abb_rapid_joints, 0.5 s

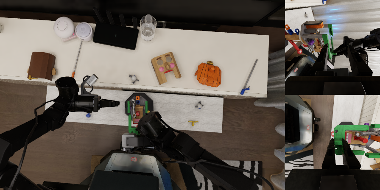R joints 53 99 -83 36 -4 -49, 273 -24 190, -4 50 -87, 100 9 1, 14. L joints -19 100 -62 -21 -63 -40, 374 64 210, 4 -98 -17, -9 -17 98, 44. Camera 384 -34 870, 5 1 -100, 8 -100 -1
T_ROB_R: MoveAbsJ [52.7,98.7,-83.0,36.5,-3.9,-49.4], vmax, fine, tool0;
T_ROB_R: g_MoveTo 14.5;
T_ROB_L: MoveAbsJ [-18.6,100.3,-62.0,-21.4,-63.3,-40.4], vmax, fine, tool0;
T_ROB_L: g_MoveTo 43.7;

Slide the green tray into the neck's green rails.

T_ROB_R: MoveAbsJ [51.7,99.1,-84.7,37.8,-3.0,-50.1], vmax, fine, tool0;
T_ROB_R: g_MoveTo 0.0;
T_ROB_L: g_MoveTo 44.3;
